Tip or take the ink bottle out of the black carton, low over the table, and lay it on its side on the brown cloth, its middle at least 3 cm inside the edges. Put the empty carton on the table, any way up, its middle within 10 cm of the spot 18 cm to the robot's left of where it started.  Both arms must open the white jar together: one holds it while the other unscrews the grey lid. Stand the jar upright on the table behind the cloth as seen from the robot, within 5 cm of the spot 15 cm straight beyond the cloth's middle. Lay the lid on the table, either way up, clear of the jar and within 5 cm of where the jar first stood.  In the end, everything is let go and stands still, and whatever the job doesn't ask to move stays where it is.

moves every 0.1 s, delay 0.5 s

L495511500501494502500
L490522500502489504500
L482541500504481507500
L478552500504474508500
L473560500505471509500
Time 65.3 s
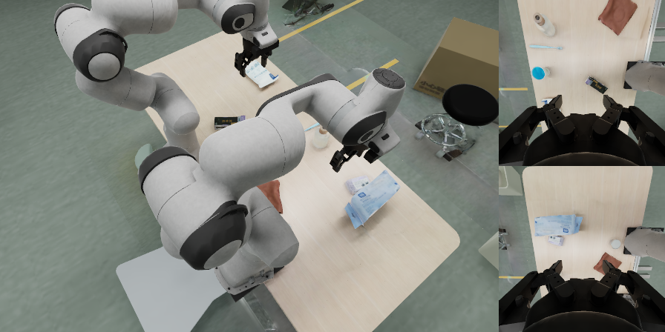C559 R573699370501600501419502442085e475618300 L504701472500600502418501443085e407617403

L474561500505470509500
L474560500506471510500
L475560500505471510500
L478553501505474509500
L481545501504478507500
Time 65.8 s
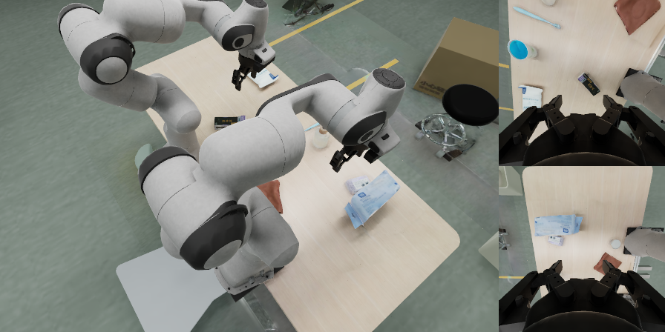C559 R573699370501600501419502442085e475618300 L494722471486599504446496416085e414615402

L488530501503485505500
L492521501502490504500
L497509502502495502500
L500502501
hold
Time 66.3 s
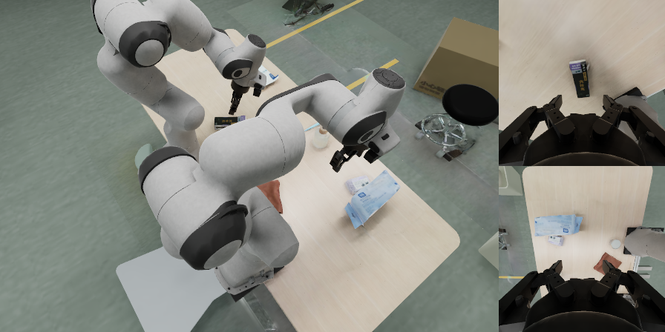C559 R573699370501600501419502442085e475618300 L481748470470595500491497400085e432610410

hold
hold
hold
L496512501500501500500
L491524501
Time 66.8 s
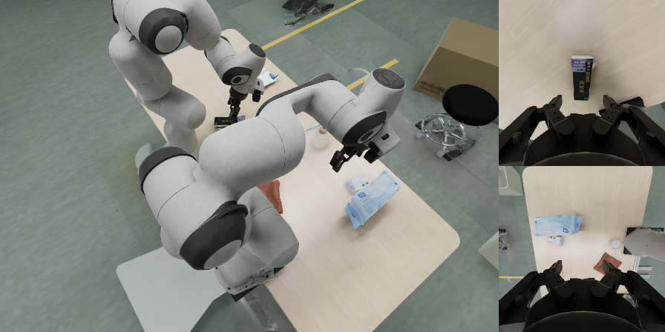C559 R573699370501600501419502442085e475618300 L478756470466594499503500400085e440609418

L486540502500501499500
L485545502
L489535502
L493525502
L498509504
L499503502
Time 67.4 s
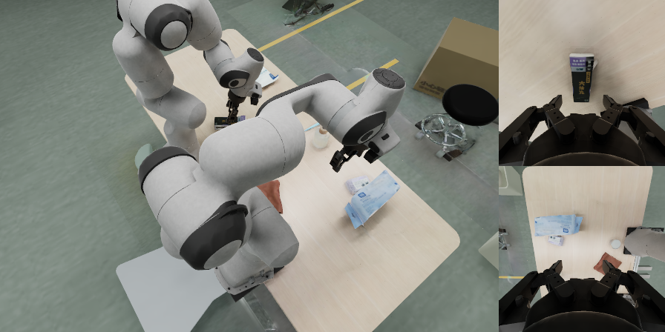C559 R573699370501600501419502442085e475618300 L476762470465594499502500400085e443610423

hold
hold
hold
hold
L500500500499501500460
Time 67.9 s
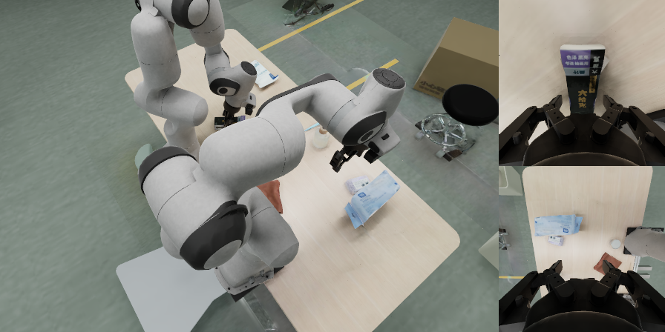C559 R573699370501600501419502442085e475618300 L471775470466594499502500400085e450612442

L500499500499501500460
L500499500500500500460
L500500501501500500460
L500500500500500501460
L500500500500500500460
L500501500500500500460
L500501500500500500460
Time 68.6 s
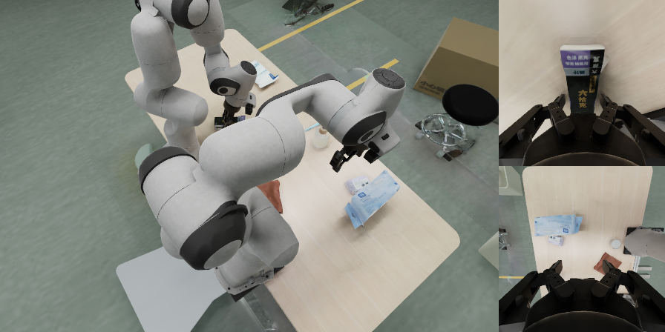C559 R573699370501600501419502442085e475618300 L471774470466594499501499400068e450612442

L500501500500500500460
L502489497
L505478494
L515467478500499502490
L523465464500497504490
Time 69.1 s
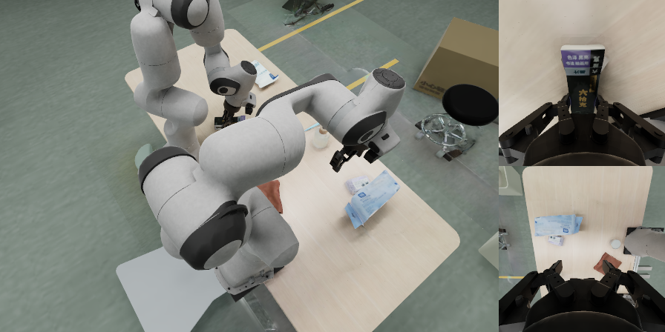C559 R573699370501600501419502442085e475618300 L471774471466594499501500400048e450612440

L534476450498494505490
L537484448498492506490
L538491445497492507490
L538490445498492507490
L535490444499491507490
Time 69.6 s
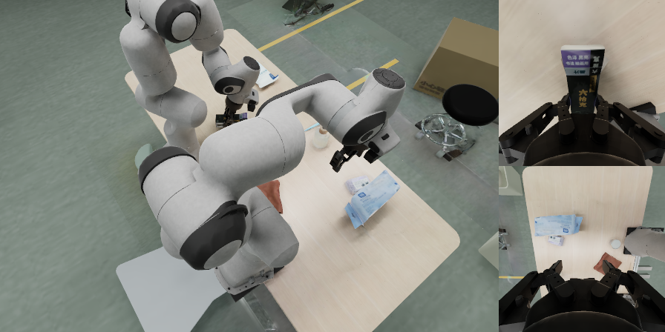C559 R573699370501600501419502442085e475618300 L475765465465594499503500400048e446610427

L531492442499491507490
L524496438498492507490
L520498437498492507490
L512501435498491507490
L508504434498491507490
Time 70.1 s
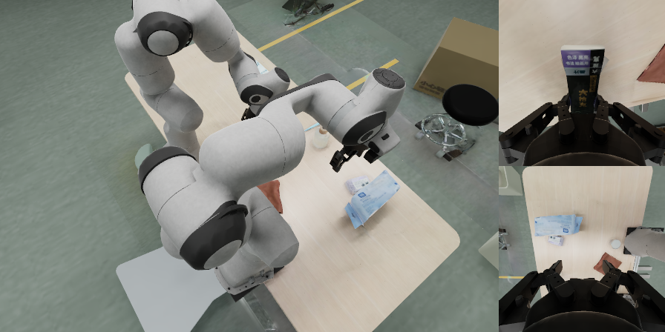C559 R573699370501600501419502442085e475618300 L495757435455589490518498402048e449610420

L500507434498492506490
L498508434499492506490
L497507440498492508490
L500506445496493511490
L507501471492496518490
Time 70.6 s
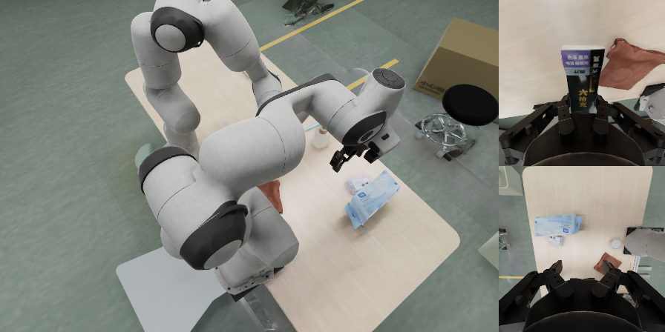C559 R573699370501600501419502442085e475618300 L503756405448583481532498405048e459613424

L510495493489499523490
L514493509490500522490
L512494506492500517490
L504495500495501511490
L504497501497501508490
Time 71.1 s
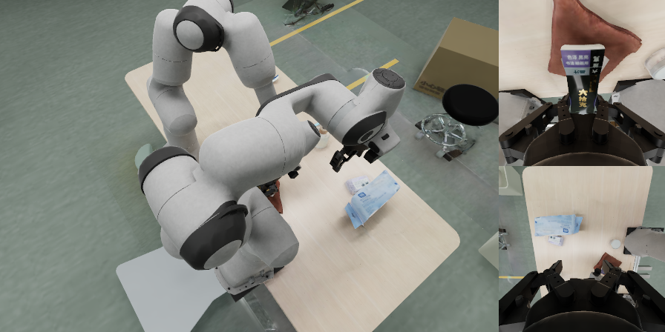C559 R573699370501600501419502442085e475618300 L501759374438572469544499410048e475620429

L502499503499501504490
hold
hold
hold
hold
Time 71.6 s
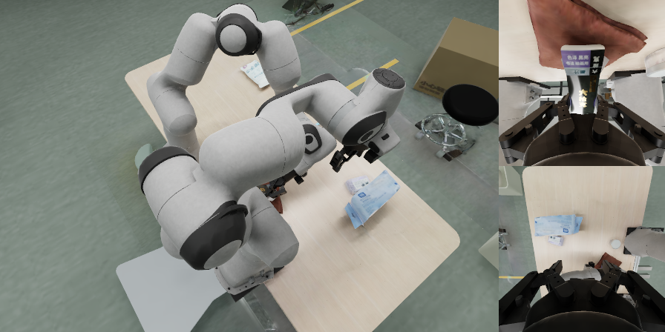C559 R573699370501600501419502442085e475618300 L506757374420544459546499411048e492634440

hold
hold
hold
L493500496503500495490
L486499492505500491490
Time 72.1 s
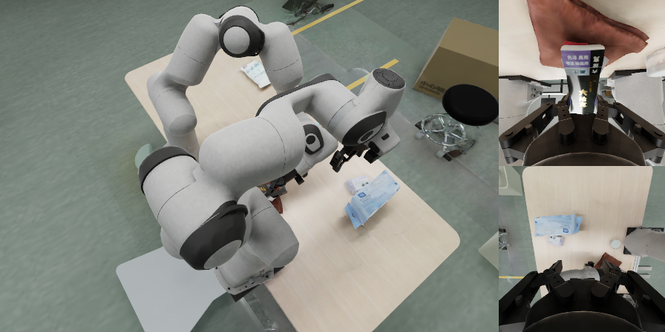C559 R573699370501600501419502442085e475618300 L506756375419542459545500411048e493635440

L476498488507500486490
L474499487507500485490
L475505488507499485490
L475508487506499487490
L476510487505499489490
L475510488504500491490
L475501487504500491490
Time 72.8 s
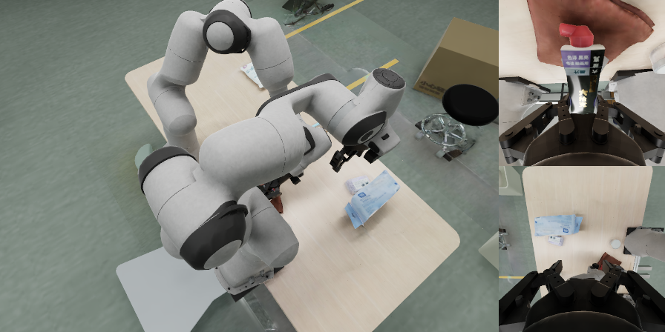C559 R573699370501600501419502442085e475618300 L500756372426557464544500410048e485627434

L474494487504499490490
L487476500504501490490
L499464513503504492490
L516463535501506496490
L521474549500506498490
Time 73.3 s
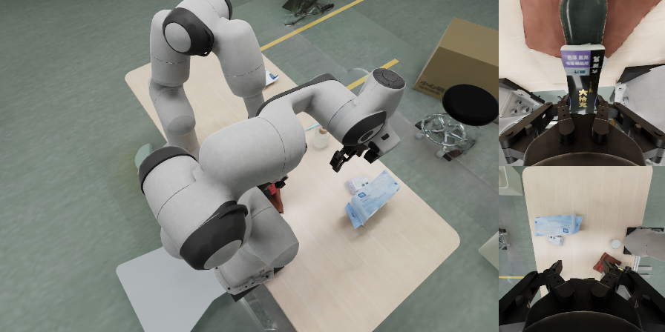C559 R573699370501600501419502442085e475618300 L488760366440574471544501410048e466616421

L520491562499506499490
L516498563499507498490
L511502562500508498490
L511503563501508498490
L513503564500507498490
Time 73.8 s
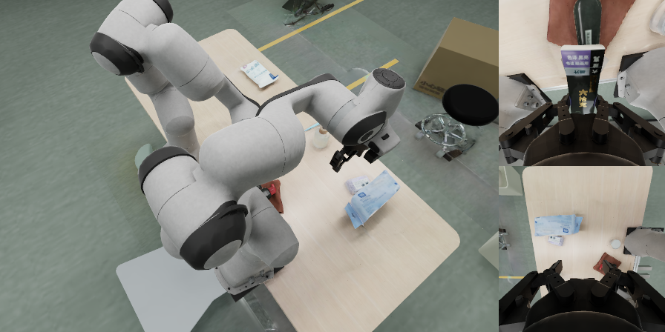C559 R573699370501600501419502442085e475618300 L487747373450584479538500408048e434611406

L513504563500507498490
L511504563500508497490
L509505563500508497490
L501506563500508498490
L497507564500508498490
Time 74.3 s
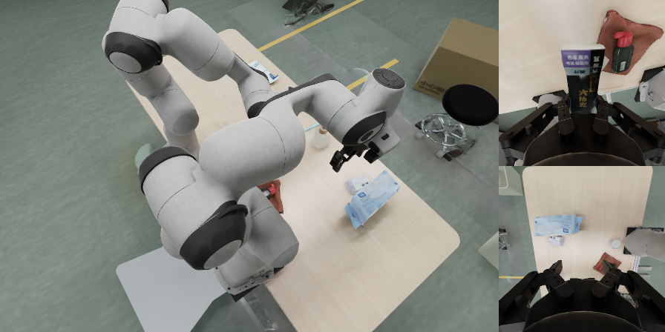C559 R573699370501600501419502442085e475618300 L495746406451586485526498403048e437611409

L489509562500508497490
L483509561500508497490
L473511557500508497490
L469512555500508497490
L462513550500508497490
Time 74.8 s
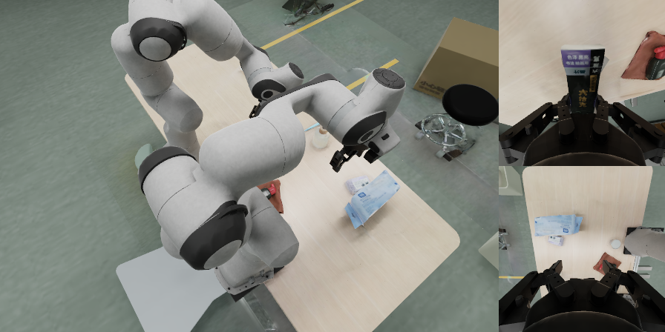C559 R573699370501600501419502442085e475618300 L499748439454589493512498401048e444610416

L458513548500508497490
L455513544500508497490
L453513543501508497490
L452513542501507497490
L452514542500507497490
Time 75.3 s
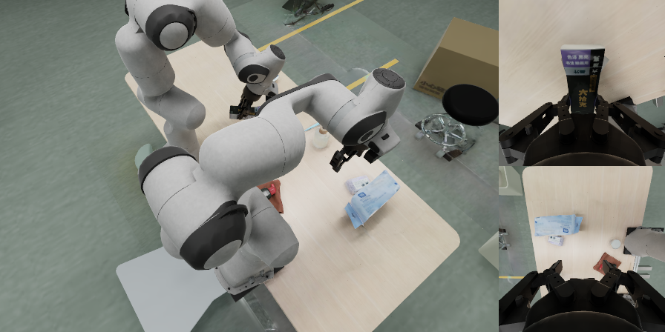C559 R573699370501600501419502442085e475618300 L485753472459591500496498400048e445610424

L456517539500507498490
L460519537500507498490
L475525523500504498490
L487530513
L499528502
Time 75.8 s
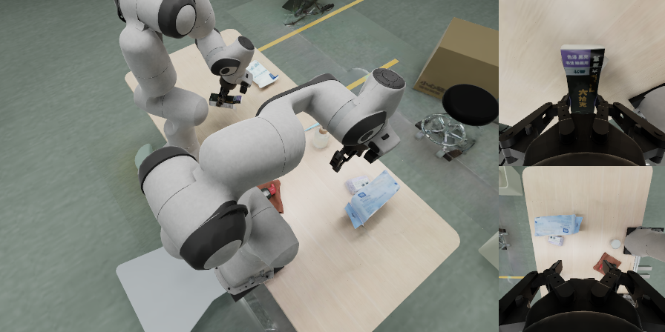C559 R573699370501600501419502442085e475618300 L464759492464593505484499401048e443610430

L501522501
L500509501
L500503500
hold
hold
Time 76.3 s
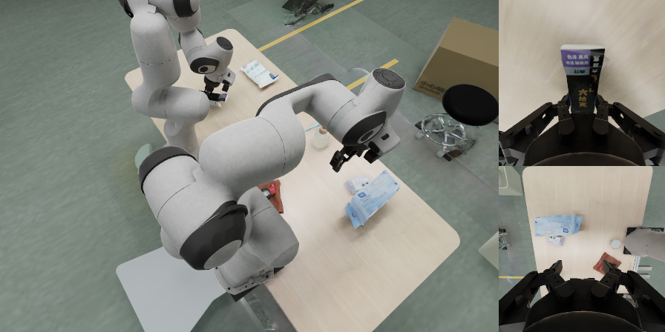C559 R573699370501600501419502442085e475618300 L450772505467594507477499403048e441613449

hold
hold
hold
L500500499500501500537
L500500499500501500537
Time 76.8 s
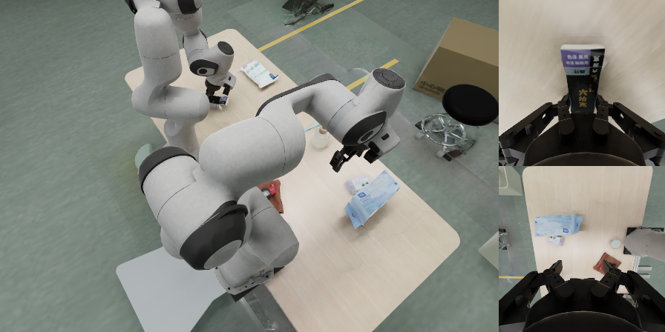C559 R573699370501600501419502442085e475618300 L450774505467594508477500403048e442615455

L500499500500501500537
L499499500500500500530
L503488499500500500521
L507477498500500500512
L519459491498501498500
L527452484496502495500
R496506498500496502500 L540465468490505486500
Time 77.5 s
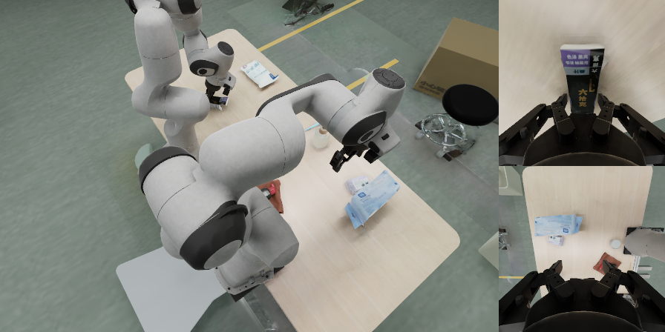C559 R573699370501600501419502442085e475618300 L450774505467594508476500403073e442614451

R493511496500491504500 L547482457486507479500
R487522492501484507500 L552497449482508475500
R484528490502479509500 L555496450482508473500
R480534488502476511500 L555495450482508473500
R480534488502475511500 L552497452482508473500
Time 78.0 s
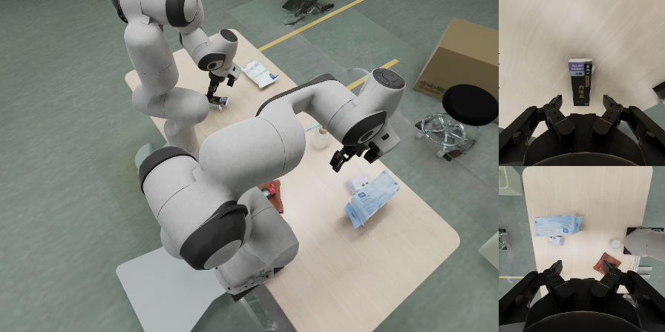C559 R573699370501600501420501441085e476618299 L459758501473596506473498404085e440610434

R480534487501474511500 L550497455483508474500
R480534486501474511500 L551497456483508474500
R480534487501475511500 L552498456484508475500
R481534487501475511500 L551499456484507476500
R481535487501474511500 L549501456485507477500
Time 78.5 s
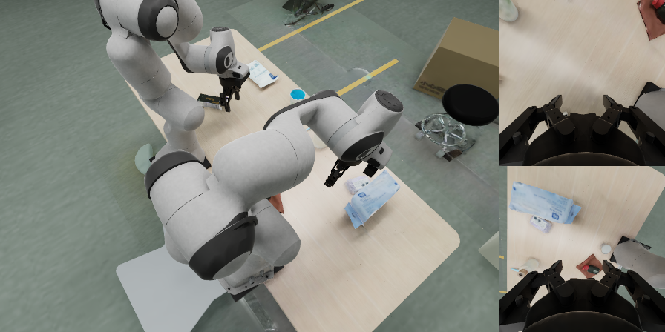C559 R564712365485599500446492416085e480617296 L485755476514596477456485412085e433609424

R481535487501474511500 L548503456485507476500
R482535487501474511500 L546508454486507478500
R482535487501474511500 L546511453487506480500
R482535487501475511500 L543514452488506482500
R482534488501476510500 L541516451489505483500
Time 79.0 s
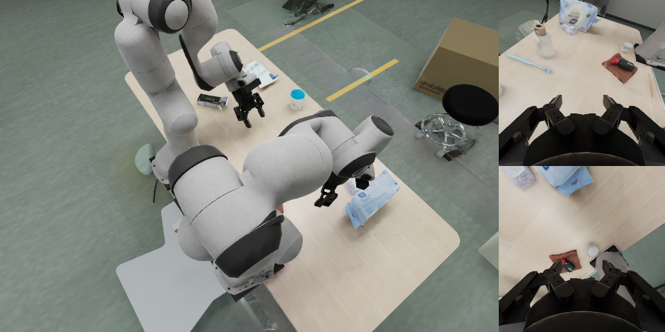C559 R552732356465593489499487401085e492614299 L514752448549566443434485426085e446612435

R485528490501480509500 L534518457491504486500
R487524491501483507500 L531516462492503488500
R492516494501488505500 L521509475494502492500
R494511496501492503500 L514507484496502494500
R499505499501496502500 L505503494499501497500
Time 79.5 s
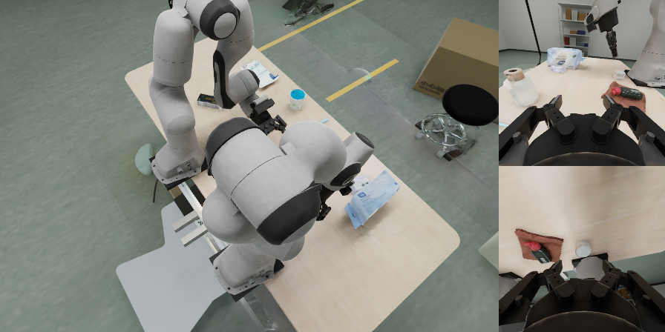C559 R541750349456585471547494412085e506610310 L536757422558529424422494438085e474623445

L502501499
L500500501
hold
hold
hold
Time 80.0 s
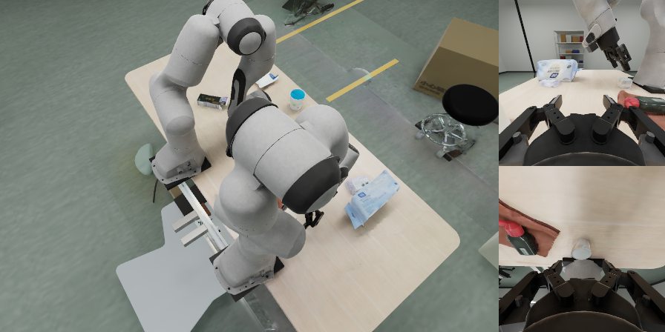C559 R536757346456582463564500423085e513609319 L546762409558514420419500442085e490635449

hold
hold
hold
R495507498500500500493
R490514495500500500493
R486523491500500500495
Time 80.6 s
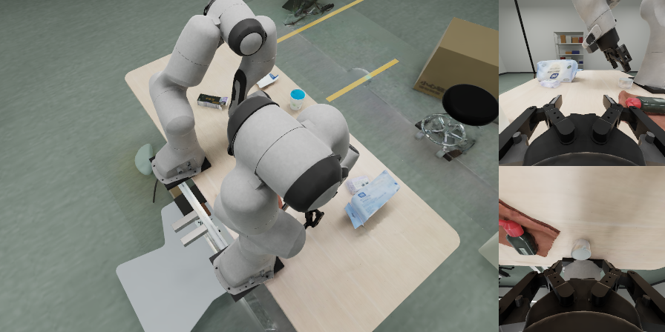C559 R537757346455582463564500423085e514609321 L546762410558514420419500441085e490636449

R485525490
R489520493
R492514495
R497506499
R498502499
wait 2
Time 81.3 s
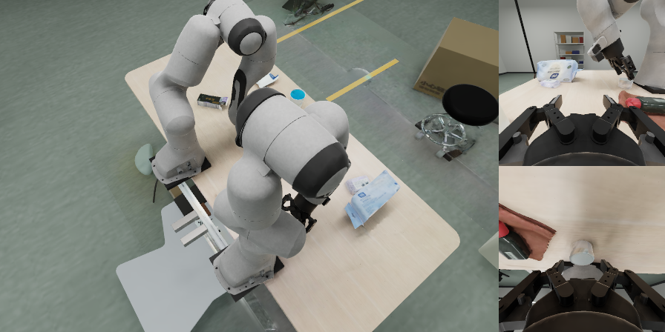C559 R531766343455581463564500423078e517610326 L546762410558514420419500441085e490636449

R500499500500500500460
R500499500500500500460
R500499500500500500460
R499499500500500500460
R499499500500500500460
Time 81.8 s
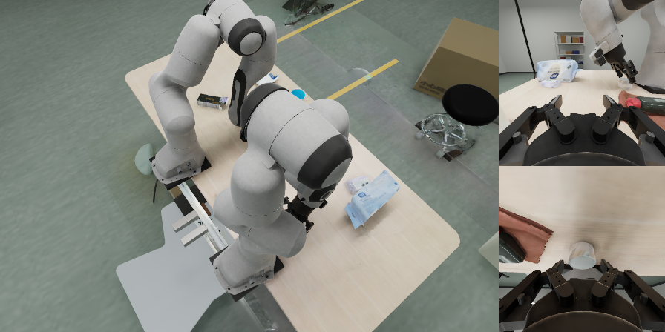C559 R530769342455582463564500423078e519611330 L546762410558514420419500441085e490636449

R499500499500500500460
R500500500500500500460
hold
R503491503
R507482506
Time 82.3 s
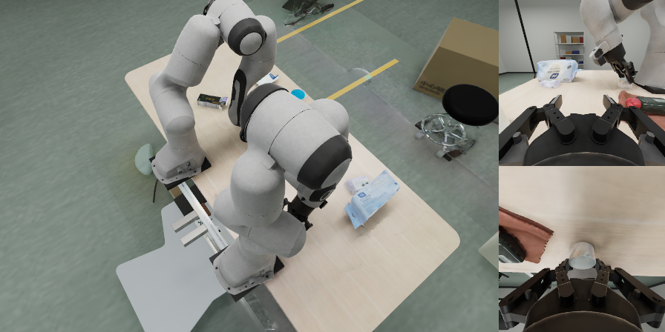C559 R530769342455582463564501423055e519610329 L546762410558514420419500441085e490636449

R513469518499506500490
R517464526499511500490
R516477542500521500490
R513492551500530500490
R511503554500533501490
R511503554499533501490
